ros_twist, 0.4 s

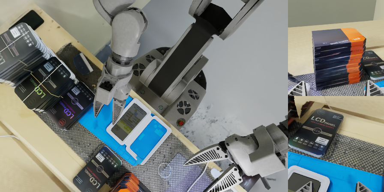R 385 -46 79, 67 17 -73, 31 -95 6, 58. L 325 284 180, 87 -24 -43, -26 -96 0, 82. Base. Camera 318 77 702, -13 -11 -99, -66 75 0

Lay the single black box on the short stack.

right_twist: {linear: {x: 0.096, y: 0.115, z: -0.015}, angular: {x: 0.07, y: -0.03, z: -0.43}}
right_gripper: {position: 0.059}
left_twist: {linear: {x: 0.000, y: 0.000, z: 0.000}, angular: {x: 0.00, y: 0.00, z: 0.00}}
left_gripper: {position: 0.084}
cmd_vel: {linear: {x: 0.000, y: 0.000}, angular: {z: 0.000}}
